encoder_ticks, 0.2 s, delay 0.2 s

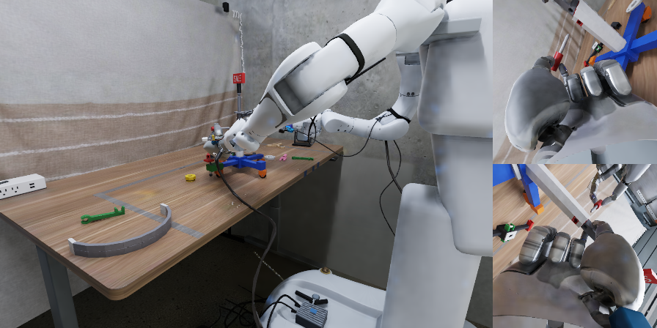R joints -55 -26 -37 -119 -2 -24 -30, 565 18 209, 52 81 -29, -84 54 2, 14, tips -46 -150 231, -44 -171 231, -20 -142 134, 1 -143 131, 21 -149 123. L joints 20 64 71 -107 -111 -11 9, 614 111 185, 38 -84 38, 48 -18 -86, 11, tips -61 155 216, -61 175 217, -32 149 122, -11 151 120, 9 157 112. Camera -16 916 329, 50 -82 -27, -85 -52 0
1422,1752,1631,693,2024,1781,1706,14,-46,-150,231,-44,-171,231,-20,-142,134,1,-143,131,21,-149,123,2273,2781,2856,826,788,1921,2152,11,-61,155,216,-61,175,217,-32,149,122,-11,151,120,9,157,112

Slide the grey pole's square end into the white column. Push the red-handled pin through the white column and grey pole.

1422,1752,1631,693,2024,1781,1706,0,-46,-150,231,-44,-170,231,-20,-142,134,1,-143,131,21,-149,123,2285,2761,2860,823,789,1907,2161,0,-61,154,216,-61,175,217,-32,149,122,-11,151,120,9,157,112
